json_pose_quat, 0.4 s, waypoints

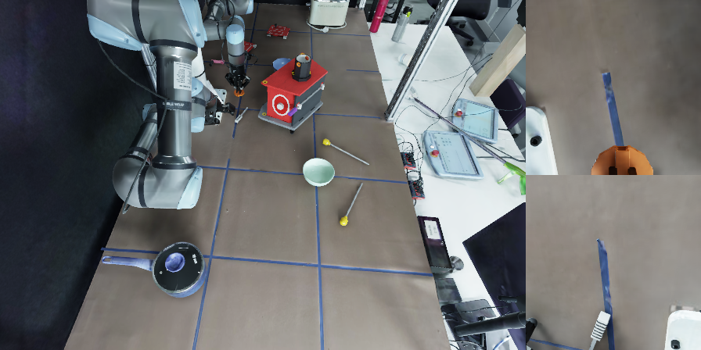R 158 -140 86, 25 46 -85, -97 7 -24, 87. L 203 56 74, 0 0 -100, 98 -20 0, 11. Camera 404 -1125 1024, -3 57 -82, 100 7 1
{"right": {"position": [0.158, -0.140, 0.086], "rotation": [0.259, -0.678, 0.683, 0.078], "gripper": 0.087}, "left": {"position": [0.203, 0.056, 0.074], "rotation": [0.003, -0.773, -0.634, 0.000], "gripper": 0.011}}

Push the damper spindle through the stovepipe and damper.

{"right": {"position": [0.157, -0.140, 0.086]}, "left": {"position": [0.204, 0.055, 0.076], "rotation": [0.001, -0.773, -0.634, 0.000], "gripper": 0.000}}
